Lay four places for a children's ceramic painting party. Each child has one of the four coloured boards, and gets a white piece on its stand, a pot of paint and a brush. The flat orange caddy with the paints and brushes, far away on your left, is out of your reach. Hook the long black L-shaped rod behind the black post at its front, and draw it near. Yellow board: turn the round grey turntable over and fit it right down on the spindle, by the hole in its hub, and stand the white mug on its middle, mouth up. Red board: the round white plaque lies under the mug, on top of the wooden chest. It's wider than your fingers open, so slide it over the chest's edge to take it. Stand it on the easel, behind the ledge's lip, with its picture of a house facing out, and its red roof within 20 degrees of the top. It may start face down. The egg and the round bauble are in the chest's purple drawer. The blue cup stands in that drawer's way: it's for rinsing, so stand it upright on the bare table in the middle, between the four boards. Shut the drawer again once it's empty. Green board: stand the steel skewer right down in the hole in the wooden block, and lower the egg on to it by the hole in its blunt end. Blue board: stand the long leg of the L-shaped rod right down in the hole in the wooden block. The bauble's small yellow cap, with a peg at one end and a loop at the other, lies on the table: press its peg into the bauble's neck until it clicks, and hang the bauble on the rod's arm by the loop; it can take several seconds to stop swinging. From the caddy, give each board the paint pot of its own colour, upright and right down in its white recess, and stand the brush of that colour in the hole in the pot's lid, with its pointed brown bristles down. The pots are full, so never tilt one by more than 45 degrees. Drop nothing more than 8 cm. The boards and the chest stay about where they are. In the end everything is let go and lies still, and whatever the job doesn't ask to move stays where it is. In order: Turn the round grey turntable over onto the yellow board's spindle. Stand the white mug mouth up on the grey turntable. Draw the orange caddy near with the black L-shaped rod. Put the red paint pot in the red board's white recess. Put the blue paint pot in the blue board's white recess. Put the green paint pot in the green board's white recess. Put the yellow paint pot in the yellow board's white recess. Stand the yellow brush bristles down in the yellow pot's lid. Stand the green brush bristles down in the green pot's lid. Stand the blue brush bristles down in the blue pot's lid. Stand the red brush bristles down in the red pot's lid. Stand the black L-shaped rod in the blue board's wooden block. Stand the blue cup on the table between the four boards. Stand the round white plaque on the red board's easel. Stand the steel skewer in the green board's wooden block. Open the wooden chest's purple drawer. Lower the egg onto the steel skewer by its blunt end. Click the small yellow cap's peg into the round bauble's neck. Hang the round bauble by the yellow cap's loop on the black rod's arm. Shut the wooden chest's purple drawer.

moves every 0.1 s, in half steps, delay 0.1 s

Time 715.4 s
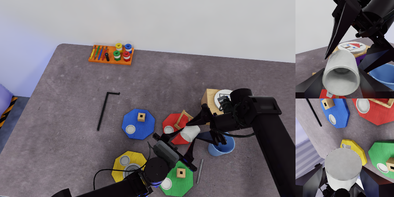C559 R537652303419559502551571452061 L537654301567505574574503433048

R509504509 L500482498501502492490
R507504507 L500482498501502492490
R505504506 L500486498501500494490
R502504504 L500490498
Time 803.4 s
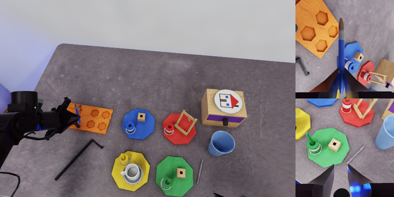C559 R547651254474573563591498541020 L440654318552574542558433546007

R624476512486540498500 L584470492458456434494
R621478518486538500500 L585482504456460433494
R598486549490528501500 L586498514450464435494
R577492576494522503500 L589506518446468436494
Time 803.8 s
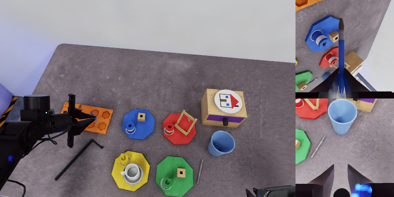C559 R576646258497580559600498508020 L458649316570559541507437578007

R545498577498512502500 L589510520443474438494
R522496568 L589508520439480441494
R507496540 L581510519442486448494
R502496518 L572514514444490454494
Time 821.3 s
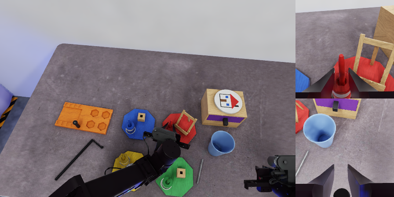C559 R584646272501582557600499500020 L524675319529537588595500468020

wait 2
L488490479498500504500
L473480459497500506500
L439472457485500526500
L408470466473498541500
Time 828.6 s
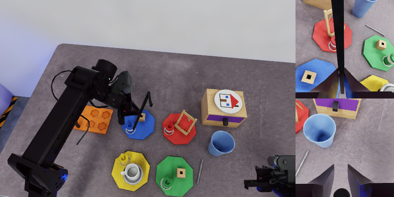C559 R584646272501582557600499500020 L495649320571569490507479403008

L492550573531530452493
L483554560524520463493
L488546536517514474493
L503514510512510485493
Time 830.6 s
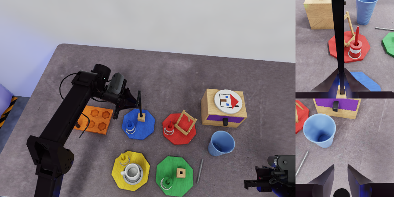C559 R584646272501582557600499500020 L494663334587547486485500401008

L500508500
L500508500
L500508502
L500508502
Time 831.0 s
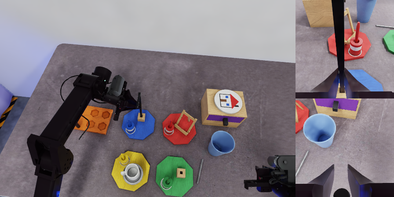C559 R584646272501582557600499500020 L494666334587547486485500401008

L500510500
L500510500
L500506502
L500504502
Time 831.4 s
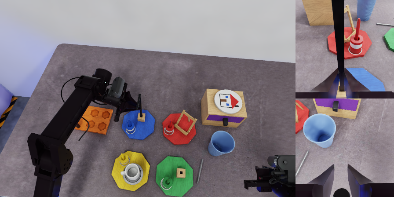C559 R584646272501582557600499500020 L494669334587547486484500401008

hold
hold
hold
hold
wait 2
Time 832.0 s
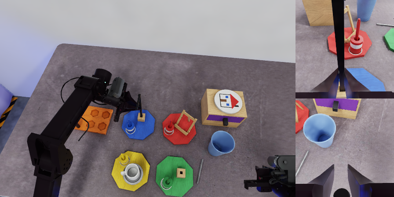C559 R584646272501582557600499500020 L494669334588546486485500401008

hold
hold
hold
hold
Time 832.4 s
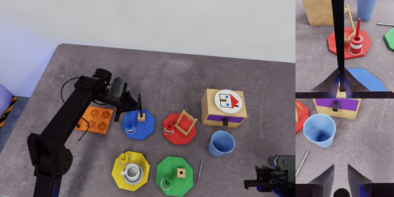C559 R584646272501582557600499500020 L494669334587547487485500401008

hold
hold
L500500500
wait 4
R488518515506498499500 L500500500500500500519
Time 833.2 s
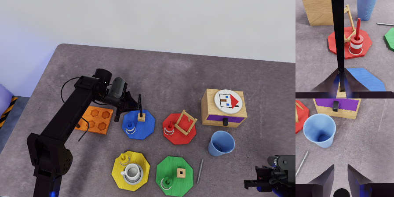C559 R584646272501582557600499500020 L494669334587547487485501401008

R477536531510494501500 L500500500500500500519
R466560554516488500500 L476486499496500498514
R458574571520486502500 L452470499494500499500
R458570571522486501500 L426464482489486509500
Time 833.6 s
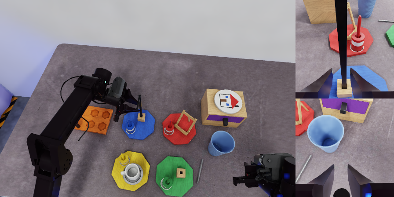C559 R580653276498579561600499505020 L494669334586549488484503401025

R461556567523488503500 L413466462484474518500
R471532550518492502540 L407460444485458530500
R480518535512494503540 L400458437484446534500
R492506517508498501540 L396462433484434536500
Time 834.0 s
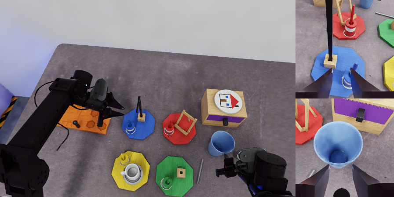C559 R573667288492572569599499514044 L475662325579562499504493400025

R497504506504498502537 L396466433484428532500
R498502502502500502525 L396466433487422528500
R498500502500500502510 L394466434489418523500
L394464434494416517500
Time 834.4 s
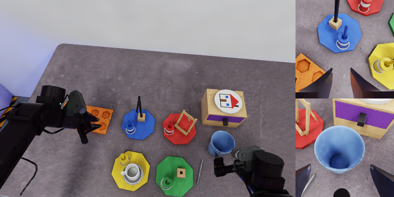C559 R572667289491570571599498514089 L458657313560577521543491410025

L394466434497414512500
L404468438501420508500
L415470445503426506500
L439478461502444502500
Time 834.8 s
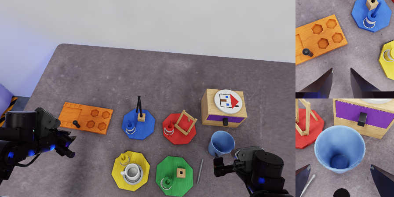C559 R572667289491570570599499514090 L437650298530583547586499448025

L459486473502462498500
L476492481502476498500
L482490484502482498500
L491492491502490498500
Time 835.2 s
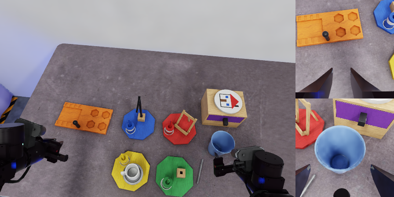C559 R572667289490570570599499514090 L429648293517583554595501468025

L495494494502494498500
L500496496
L500494498
L500494500
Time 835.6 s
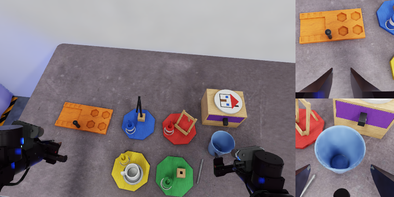C559 R572667289490570570599499514090 L428648292515582554596501472025

L502492500
L500494500
L500496500
hold
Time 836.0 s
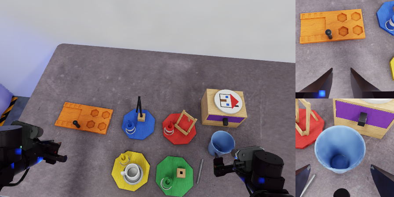C559 R572667289490570570599499514090 L428647292515582555596501473025

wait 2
R497512512
R495524523
R493530531
R496528537
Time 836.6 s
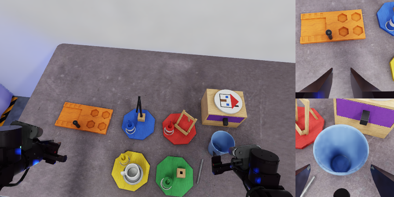C559 R571670291490571569599500515090 L428647292515582555596501473025

R498530536
R496528537
R498522532
R499518526
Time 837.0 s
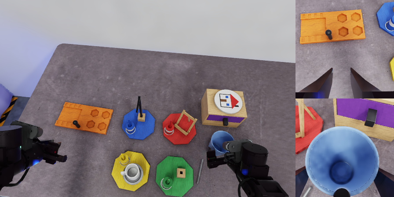C559 R570677298489571569599500515090 L428647292515582555596500473025

R502508516504502500474
R501500508504502500474
R502498504502500498486
R502500502502500498489
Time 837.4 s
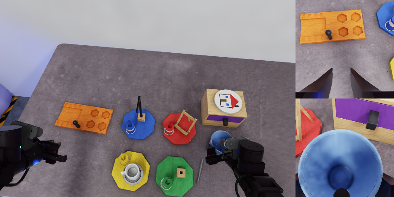C559 R570679300489570570599500514076 L428647292515582555596500473025

R502500502502500498489
R502500502502500498489
hold
hold
hold
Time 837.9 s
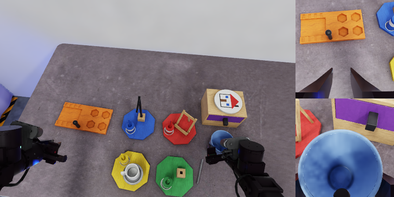C559 R570679301490570571599500514076 L428647292515582555596500473025

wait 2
R490476499
R480450500500496500490
R440446503500486500490
R403462501498478500490
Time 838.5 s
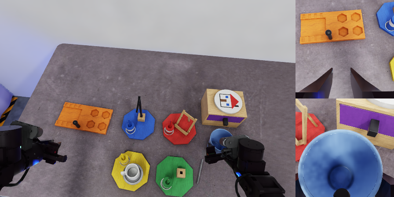C559 R568675301490570571599499516076 L428647292515582555596500473025

R379480496496472502490
R377482498498472502490
R375490500498472500490
R373494502498472500490
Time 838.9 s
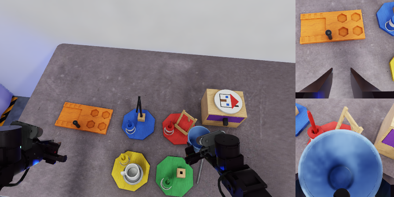C559 R544669301475570567593499536076 L428647292515582555596500473025

R373504502498472500490
R375510502500472500490
R388516503500474502490
R402514505500478502490
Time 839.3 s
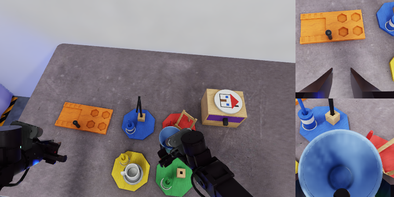C559 R522670302464571561586499552076 L428647292515582555596500473025

R440526505500486502490
R472538501500492502490
R492536501
R498524502
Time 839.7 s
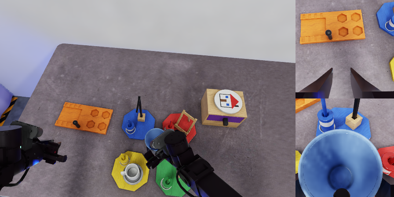C559 R509677302458571557580499560076 L428647292515582555596500473025

R496508502
R496502500
hold
hold
